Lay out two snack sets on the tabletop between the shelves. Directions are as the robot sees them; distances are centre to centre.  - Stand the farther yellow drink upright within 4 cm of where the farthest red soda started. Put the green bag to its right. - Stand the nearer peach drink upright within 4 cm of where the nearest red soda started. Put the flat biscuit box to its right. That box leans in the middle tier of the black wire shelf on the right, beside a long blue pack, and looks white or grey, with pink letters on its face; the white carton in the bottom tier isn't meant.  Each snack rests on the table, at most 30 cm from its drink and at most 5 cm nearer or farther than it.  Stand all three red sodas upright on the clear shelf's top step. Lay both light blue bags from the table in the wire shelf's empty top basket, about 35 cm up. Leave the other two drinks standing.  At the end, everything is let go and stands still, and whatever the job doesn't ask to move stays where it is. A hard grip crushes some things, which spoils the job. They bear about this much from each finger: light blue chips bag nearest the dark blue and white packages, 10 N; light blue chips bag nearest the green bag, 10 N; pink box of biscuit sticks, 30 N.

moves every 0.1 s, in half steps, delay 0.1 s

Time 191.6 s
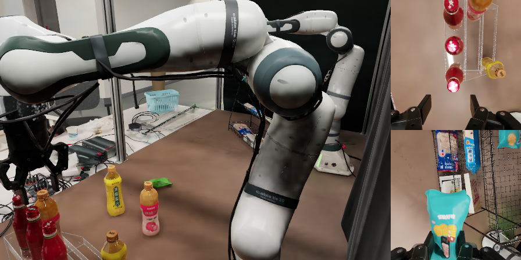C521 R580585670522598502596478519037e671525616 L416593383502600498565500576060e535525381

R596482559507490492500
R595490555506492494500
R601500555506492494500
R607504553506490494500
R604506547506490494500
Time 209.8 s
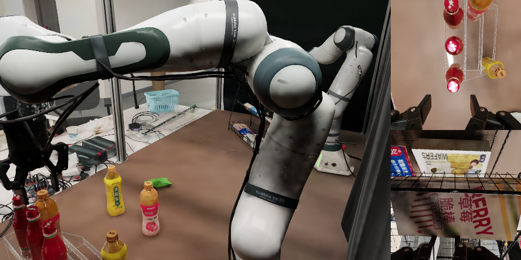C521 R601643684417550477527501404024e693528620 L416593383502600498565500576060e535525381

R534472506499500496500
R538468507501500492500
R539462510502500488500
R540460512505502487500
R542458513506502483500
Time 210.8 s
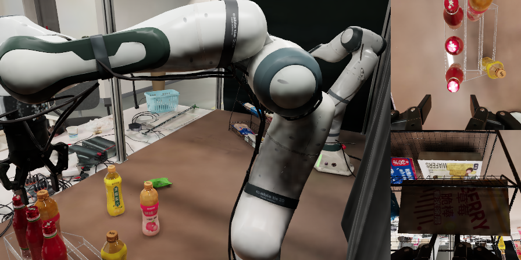C521 R611639686424561476530499404024e698529611 L416593383502600498565500576060e535525381

R545486518511504476500
R546490519511504476500
R549494517511506474500
R551500518511506474500
R549504517511506476500
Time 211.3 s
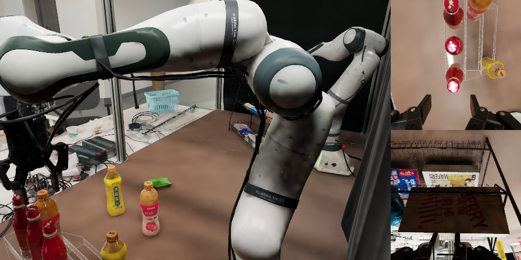C521 R616638688431569478530499404024e699529607 L416593383502600498565500576060e535525381

R545508516511504476500
R541508515507504479500
R536506511506504483500
R536500511505504485500
R536494511505504487500
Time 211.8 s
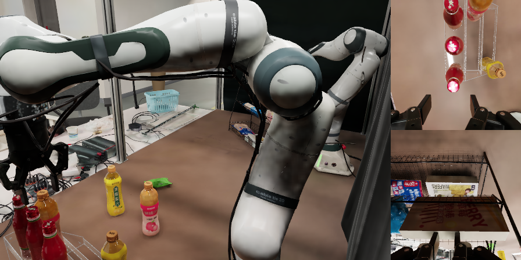C521 R621639689435573480529500404024e698529605 L416593383502600498565500576060e535525381

R536488511504504489500
R533482509503504491500
R527480507532470501522
R521478505561436509522
R515476505581408518520
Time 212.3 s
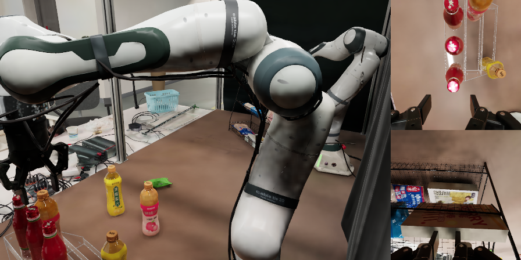C521 R625641690438576480541510409039e699529605 L416593383502600498565500576060e535525381

R507472505591396524507e559524478
R502470505594392527500e569530478
R502468507596392528500
R502468507598392528500
R498468506597392530500
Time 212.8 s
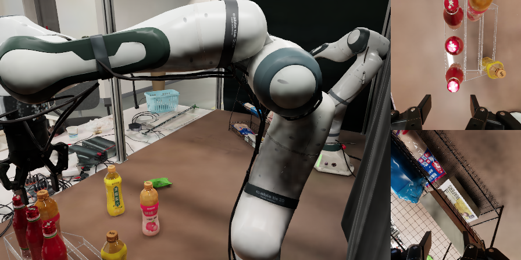C521 R626641690440577479580556477046e705531606 L416593383502600498565500576060e535525381

R504468501573430522500
R508470496547466512500
R513470494528492504500
R516472497521502501500
R520474498520508498500
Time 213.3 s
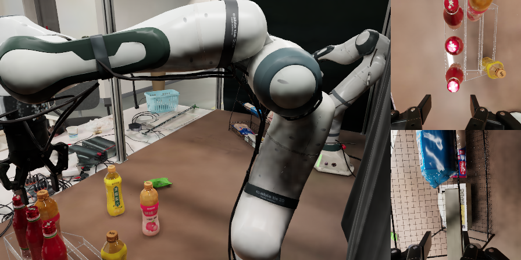C521 R627641689440578481576563517046e712535604 L416593383502600498565500576060e535525381

R523474500518512498500
R523476500518514496500
R519474500514512496500
R512472502511510498500
R509470505511508500500
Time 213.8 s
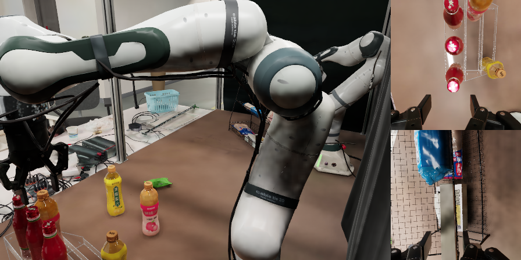C521 R629641688440579486577561518046e714536598 L416593383502600498565500576060e535525381

R507472509509508499500
R507474509509508499500
R507474509510508497500
R507474509510508497500
R507474509510508497500
R507474509509508499500
R507474509509508499500
R504474506508508501500
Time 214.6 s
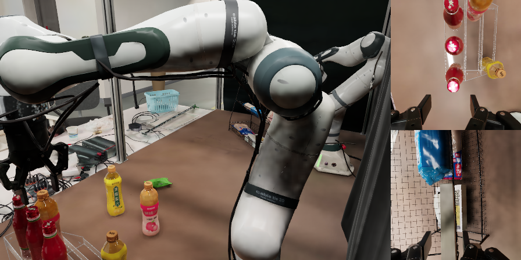C521 R630641689441579488577561518046e714537597 L416593383502600498565500576060e535525381

R504476506506508500500
R505476504506506500500
R504478506506506500500
R504478506506506500500
R504478506505506498500
R504478506505506498500
R504478506504506499500
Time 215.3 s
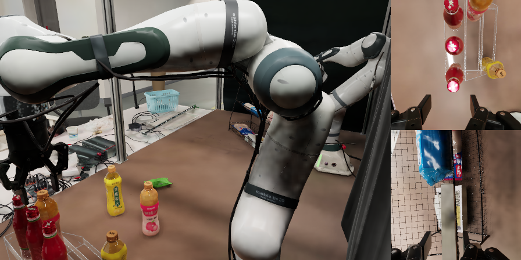C521 R630641688440579489577561518046e715538596 L416593383502600498565500576060e535525381

R504478506506506500500
R504478506506506500500
R504478506506506500500
R504478506506506500500
R504478506506506500500
R504478506506506500500
R503480503504504499500
R502484501
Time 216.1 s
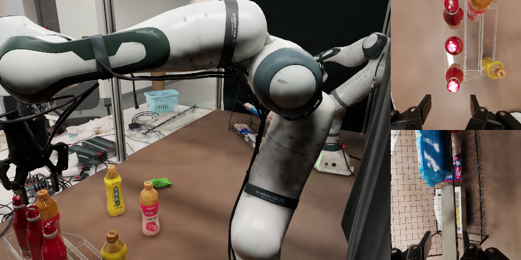C521 R630639689441580491578560518046e715538595 L416593383502600498565500576060e535525381

R500490500
hold
hold
hold
hold
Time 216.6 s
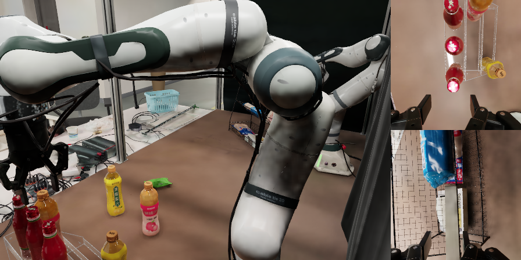C521 R630638689440580492578560518046e717540593 L416593383502600498565500576060e535525381

R494518500500498500500
R485536499500494500500
R479544499500494500500
R474548501500494500500
R475550504498494499500
R478550507
R486540510499496497494
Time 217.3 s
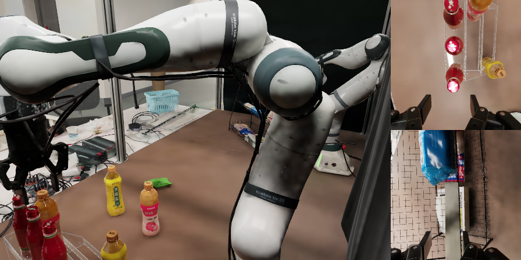C521 R626643687440580492577560519046e718540596 L416593383502600498565500576060e535525381

R492530512499496497494
R495522513500498500495
R497518514
R497516514
R496516511
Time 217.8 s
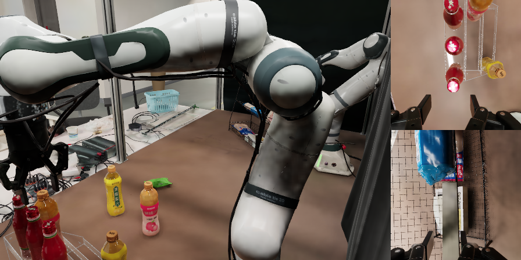C521 R625645687441580492578559520040e717539599 L416593383502600498565500576060e535525381

R496516511
R496516511
R497516509
R497516509
R497516509498498499494
R497514509498498499494
R497512509497498501494
